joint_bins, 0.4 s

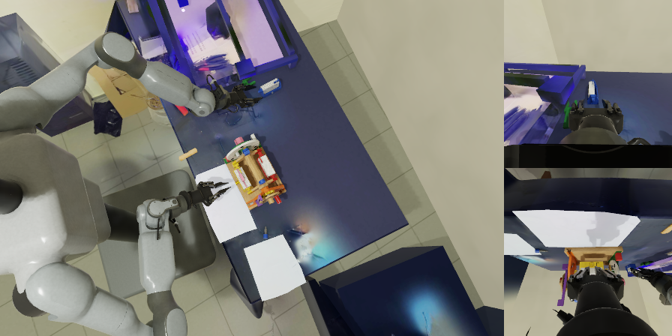R joints -30 51 -55 114 -116 0 -73, 467 -41 96, 86 9 -50, -11 99 0, 19. L joints -9 -54 88 -63 -109 -16 -32, 725 306 39, 85 14 -50, 16 -99 0, 58. Camera 461 -308 1344, 9 23 -97, 93 -36 0

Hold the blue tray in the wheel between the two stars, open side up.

128 128 128 128 128 128 128 52 133 121 125 144 126 129 137 166
